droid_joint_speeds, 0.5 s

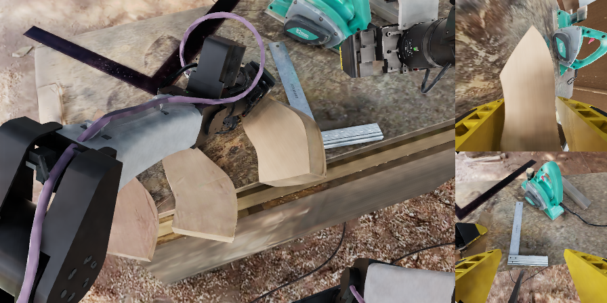R joints -33 77 65 -39 -17 -22, 329 -385 208, 67 -9 -73, -9 -100 3, 94. L joints -45 129 91 -1 9 -68, 408 -209 69, 44 -64 -63, 12 -65 75, 67. Camera 29 -23 595, 45 -17 -87, -32 -95 1

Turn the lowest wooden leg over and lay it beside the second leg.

[0.00, 0.01, 0.01, -0.02, 0.00, 0.00, 0.00, -0.11, 0.15, 0.40, -0.67, -0.48, 0.24, 0.73]
